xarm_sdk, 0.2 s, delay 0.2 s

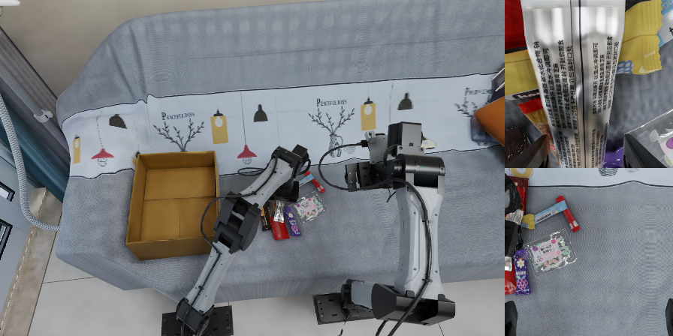R 273 -271 303, 48 1 -88, 2 -100 -1, 98. L 356 -76 29, -3 2 -100, -23 -97 -1, 49. Camera -89 48 985, 53 -3 -85, -10 -99 -3
right.set_servo_cartesian([273.1, -271.1, 303.4, -179.5, -28.4, 0.7])
right.set_gripper_position(850)
left.set_servo_cartesian([355.9, -75.8, 28.6, -179.2, 2.2, -13.1])
left.set_gripper_position(422)

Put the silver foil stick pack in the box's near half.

left.set_servo_cartesian([361.2, -76.7, 29.8, -179.9, 0.8, -13.6])
left.set_gripper_position(416)
